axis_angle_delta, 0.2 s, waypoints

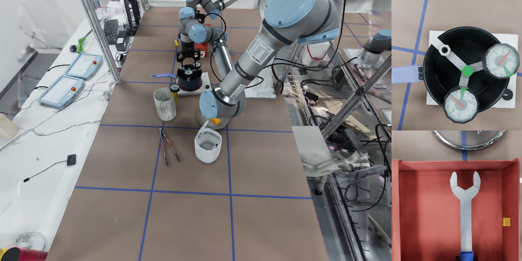R 461 -414 118, 0 0 -100, 5 100 0, 16. L 456 85 229, 0 0 -100, -98 -19 0, 75. Camera 369 1119 1017, 3 -57 -82, -100 -4 0

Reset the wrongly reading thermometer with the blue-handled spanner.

right position: 0.0 0.0 0.1; gripper: 0.0
left position: 0.5 -1.8 -6.2; rotation: 0.00 0.00 -1.00 6.7; gripper: 7.6
